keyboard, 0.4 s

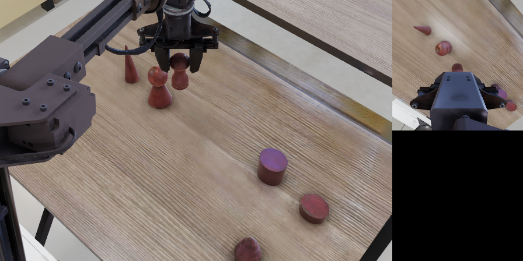R -22 450 437, 0 100 4, 100 0 0, 27. Camera 586, 0 81 58, 100 0 0

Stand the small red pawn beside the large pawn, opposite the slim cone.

> d10 f39 s1 x27
